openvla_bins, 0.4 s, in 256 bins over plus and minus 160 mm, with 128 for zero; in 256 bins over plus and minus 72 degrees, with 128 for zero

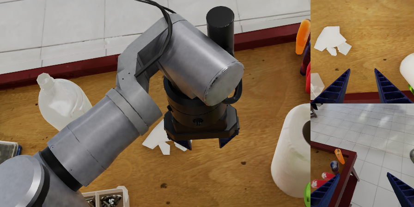R 409 -143 734, -21 -34 92, 91 -42 5, 103. L 93 76 764, 17 44 88, 99 -8 -15, 55. Camera 796, -17 -44 -88

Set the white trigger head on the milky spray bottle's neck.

128 128 128 128 128 128 255 115 122 135 124 115 103 132
